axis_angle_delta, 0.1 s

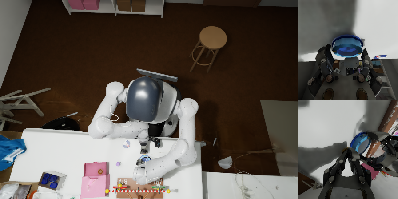R 320 38 14, 57 19 -80, 76 25 60, 0. L 375 55 18, -29 -2 -96, 9 -100 -1, 87. Camera 328 77 1340, -31 -8 -95, -25 97 0

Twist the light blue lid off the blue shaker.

right position: -0.1 -0.2 -0.3; rotation: -0.69 0.57 0.44 0.6
left position: -0.2 -0.1 0.0; rotation: 0.00 0.01 1.00 7.5; gripper: 4.7
